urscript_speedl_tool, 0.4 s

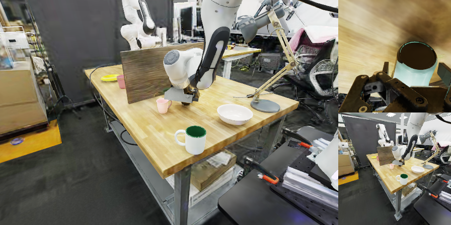R 95 406 888, 26 79 56, -91 1 41, 84. Camera 439, -1 49 87, 100 2 0

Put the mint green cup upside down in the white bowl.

speedl(in_tool([-0.011, -0.001, -0.015, 0.00, 0.00, 0.00]), a=5)
rq_move(182)
